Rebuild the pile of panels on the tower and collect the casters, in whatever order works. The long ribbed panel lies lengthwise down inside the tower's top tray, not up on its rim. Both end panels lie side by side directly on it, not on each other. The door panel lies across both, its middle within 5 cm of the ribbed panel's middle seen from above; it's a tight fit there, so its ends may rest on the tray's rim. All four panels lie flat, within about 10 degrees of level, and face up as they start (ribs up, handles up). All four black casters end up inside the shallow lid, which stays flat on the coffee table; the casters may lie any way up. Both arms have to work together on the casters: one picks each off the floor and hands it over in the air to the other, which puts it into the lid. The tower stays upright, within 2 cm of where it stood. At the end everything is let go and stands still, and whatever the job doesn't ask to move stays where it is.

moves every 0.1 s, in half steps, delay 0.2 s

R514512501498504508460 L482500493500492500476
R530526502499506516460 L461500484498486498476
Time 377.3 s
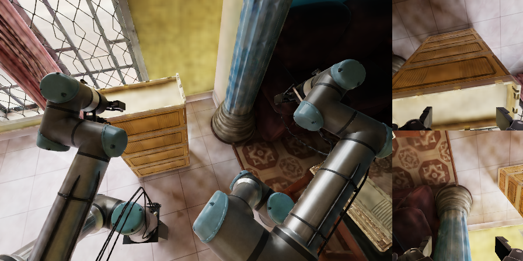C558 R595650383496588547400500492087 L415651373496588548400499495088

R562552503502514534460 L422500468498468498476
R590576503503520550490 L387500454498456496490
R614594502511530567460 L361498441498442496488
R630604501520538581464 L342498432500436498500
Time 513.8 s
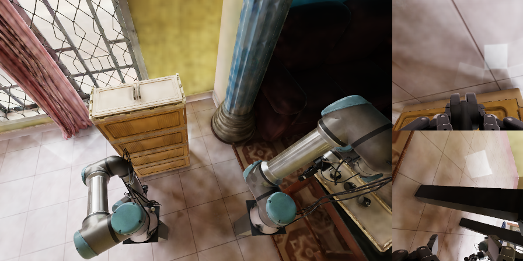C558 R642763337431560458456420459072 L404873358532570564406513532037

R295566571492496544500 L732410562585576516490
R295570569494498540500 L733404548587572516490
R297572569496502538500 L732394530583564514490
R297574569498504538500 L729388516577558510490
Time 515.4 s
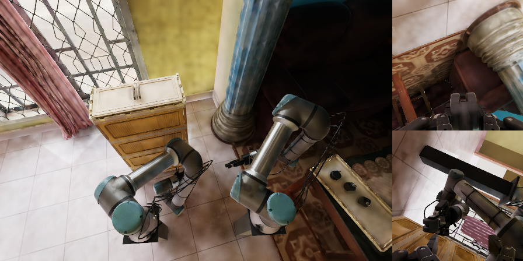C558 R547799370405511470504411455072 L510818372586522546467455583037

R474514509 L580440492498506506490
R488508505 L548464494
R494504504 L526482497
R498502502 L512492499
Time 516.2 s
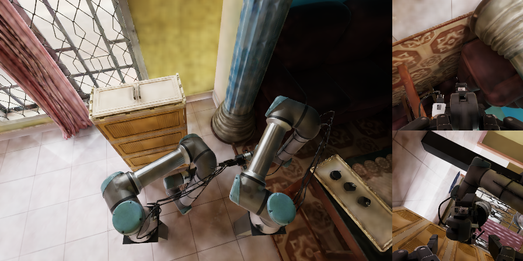C558 R539802373404508474505412453072 L527805370588526541474454585037

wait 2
R484502497
R468506492
R437510485
R411514479
R407514477
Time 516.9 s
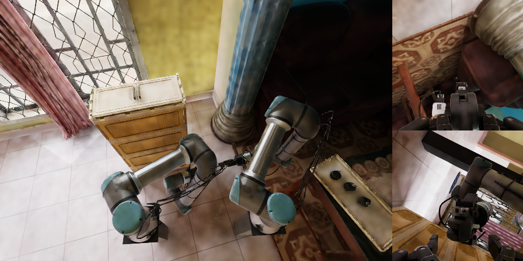C558 R538803372404508474505412453072 L527804370588526541474454585037

R411514477
R435510483
R457506488
R476504493498500500460
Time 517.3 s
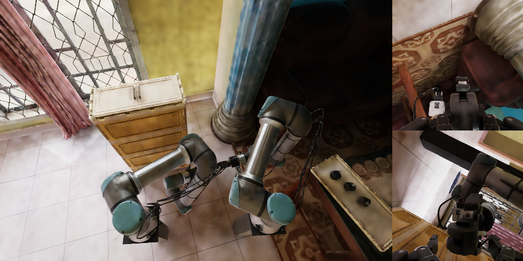C558 R526805370404508474505412453072 L527804370588526541474454585037

R488502497498500500460
R494500496498500500460
R496500498
R498500498500500500460
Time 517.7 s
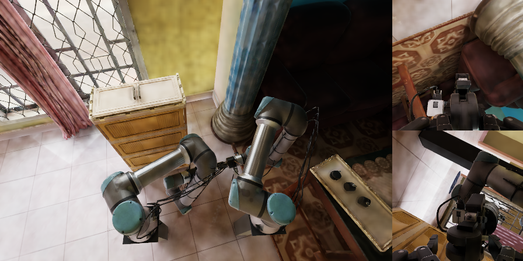C558 R523805369404508474505412453062 L527805370588526541474454585037

R498500498500500500460
R498500498500500500460
R500500498500500500460 L500500500500500500535
L500500500500500500535
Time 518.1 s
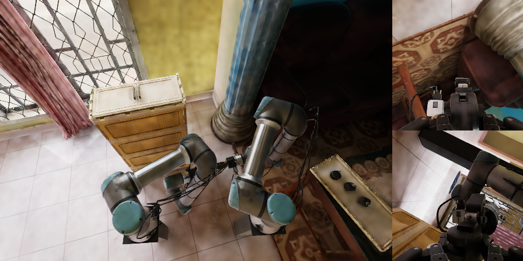C558 R523805369404508474505412453049 L527805370588526541474454585037

L500500500500500500535
L500500500500500500535
R518498505 L484496493500500500533
R537496510 L467490486500500500516
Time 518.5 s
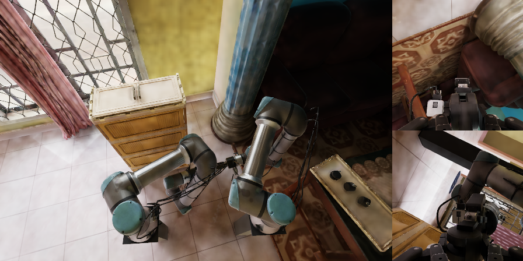C558 R523805369404508474505412453049 L527805370588526541474454585047

R575486508498498498490 L434482469
R608478506496494496490 L408474457
R645458485492486492490 L404472455
R672440463485478487490 L408472457
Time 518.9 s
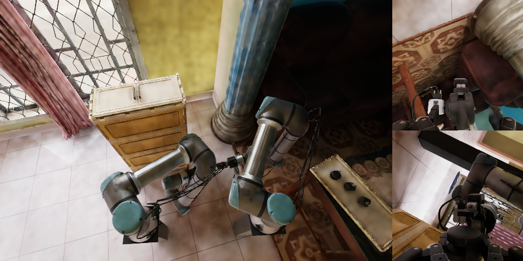C558 R527805369404508474505411454049 L524804368588526541474454585072

R693426442483474483490 L434480467
R705416429479472479490 L457486478
R712412421479474477490 L477492489
R714412417481476475490 L488496495
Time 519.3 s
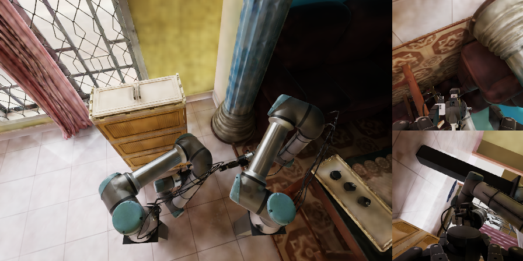C558 R546799366407511466504409459049 L513800363588526541474454585072

R716412413483478473490 L494498498
R716412413482482471490
R716412411484484469490
R716414411486488467490
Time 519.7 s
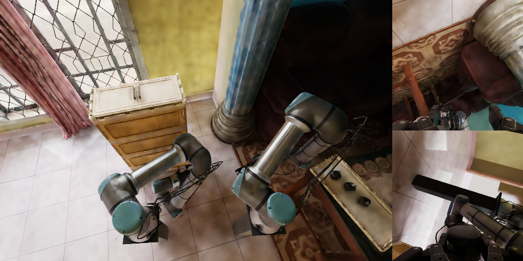C558 R571788356412517455499406467049 L511800362588526541474454585072

R716416409490492464490
R716416409492494464490
R715420407494498462490
R715422407496502460490
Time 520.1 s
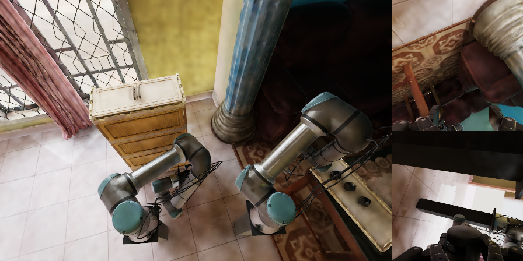C558 R597778346418525449488405472049 L511800362588526541474454585072

R717426407500506456490
R719428407502508454490
R721432406505512450490
R723436406505514446490
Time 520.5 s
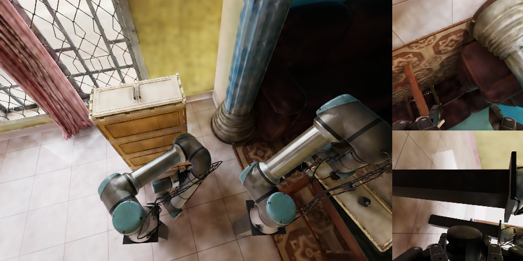C558 R622769335423538449473408473048 L511800362588526541474454585072

R725444406507518444490
R725450406509522441490
R727456406511526437490
R729462406513530435490
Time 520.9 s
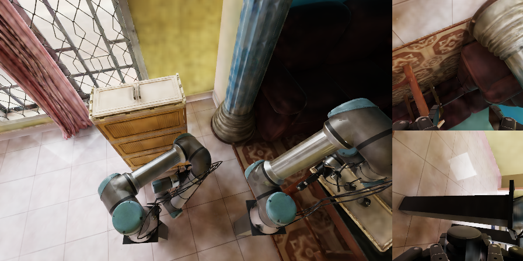C558 R649762325430555454452416474048 L511800362587526541474454585072

R731468406515532433490
R731474404516534431490
R733478404518536431490
R733484404520538431490
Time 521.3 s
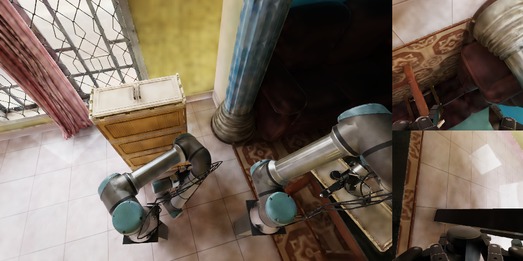C558 R676758314442574465429433477048 L511800362587526541474454585072

R733488404522538429490
R733490402524538427490
R727494404526534429490
R721498406528532428490
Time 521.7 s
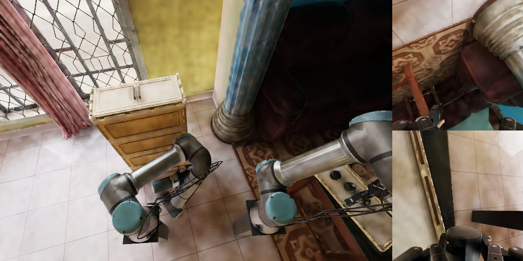C558 R704757303462590480410459485048 L511800362587526541474454585072

R686514418525526439490
R655528432521520449490
R606550451514514465490
R568568466509508478490
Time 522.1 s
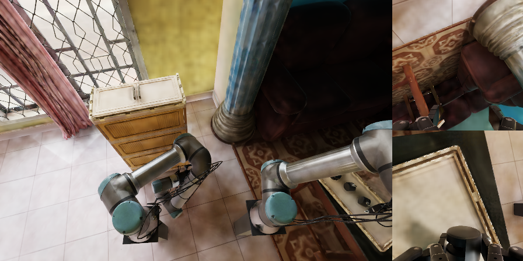C558 R730757293488599494401487495048 L511800362587526541474454585072

R539574478505506488490
R521576487502502494490
R510556491502502496519
R504538494500500498519
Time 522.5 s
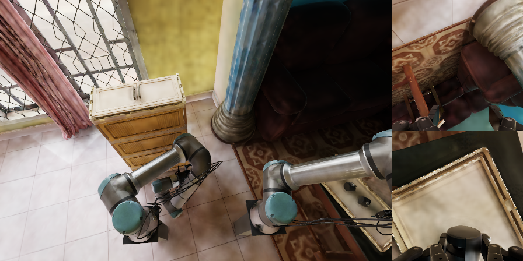C558 R740764289499600499400499499048 L511800362587526541474454585072

R502520496500500498519
R500510496500500500519
R500504496500500500518
R500502496
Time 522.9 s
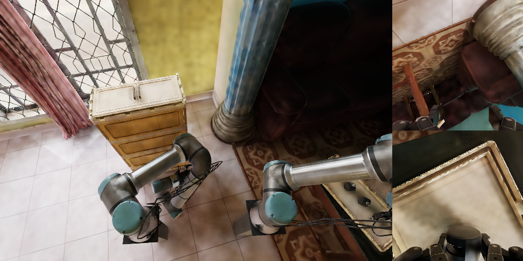C558 R741770288500600500400500499056 L511800362588526541474454585072

hold
hold
hold
hold
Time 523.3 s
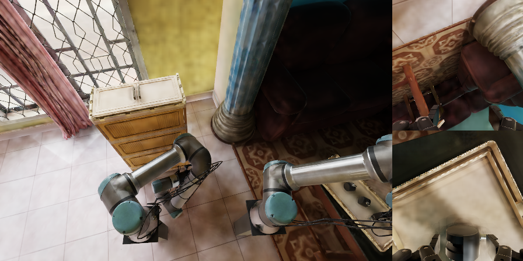C558 R740770288500600500400500499067 L511800362588526541474454585072

hold
R500480500
R500460502
R500420502
R502384502
R502358502
R502342502
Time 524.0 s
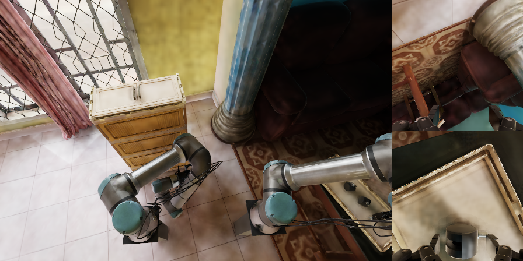C558 R740766288500600500400500499067 L511800362588526541474454585072

R502356502
R500372502
R500410502
R500442502
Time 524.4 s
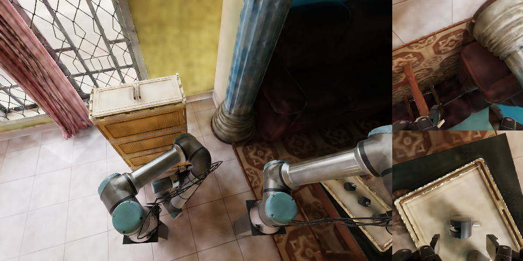C558 R741749288500600500400500499067 L511800362588526541474454585072

R500468502
R500482502
R502492502
R502498502
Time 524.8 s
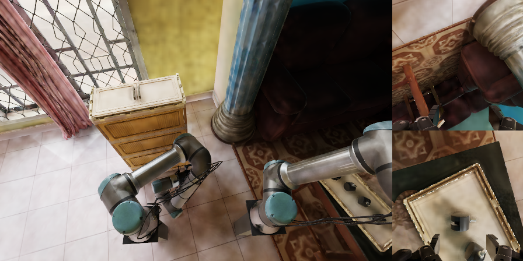C558 R740741288500600500400500499067 L511800362588526541474454585072

hold
R500504500
R500506500
R500506500
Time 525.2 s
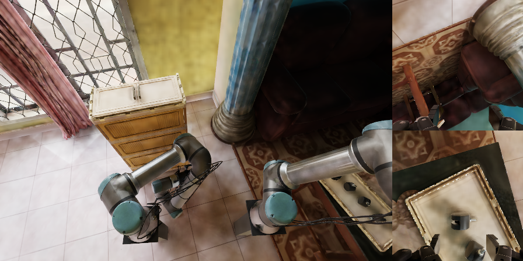C558 R741739288500600500400500499067 L511800362588526541474454585072

R500506500
R498506500
R498504500
hold
hold
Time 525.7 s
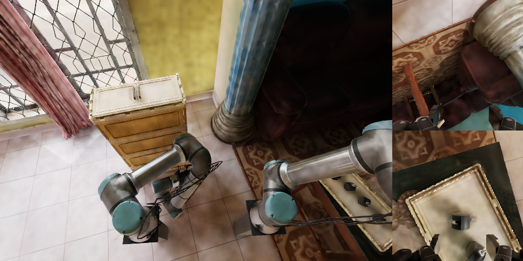C558 R741740288500600500400500499067 L511800362588526541474454585072

hold
hold
hold
hold
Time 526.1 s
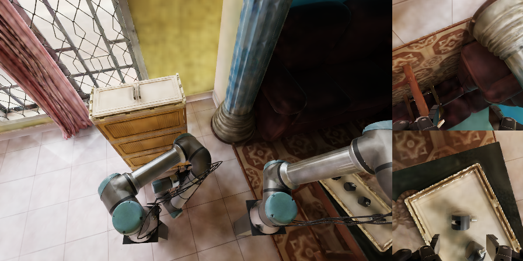C558 R741740288500600500400500499067 L511800362588526541474454585072

hold
hold
hold
hold
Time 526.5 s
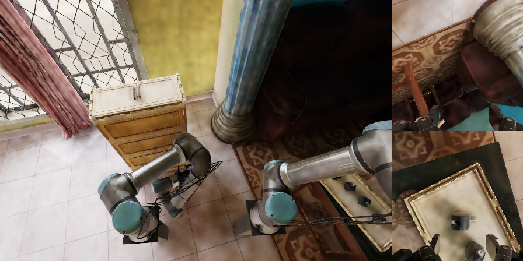C558 R740740288500600500400500499067 L511800362588526541474454585072

hold
hold
hold
hold
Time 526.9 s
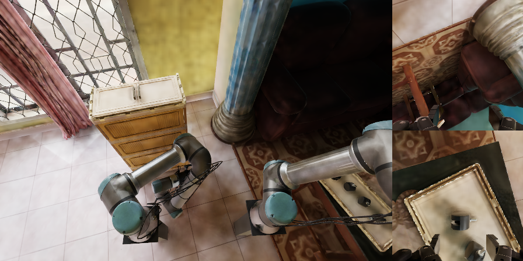C558 R740740288500600500400500499067 L511800362588526541474454585072

done
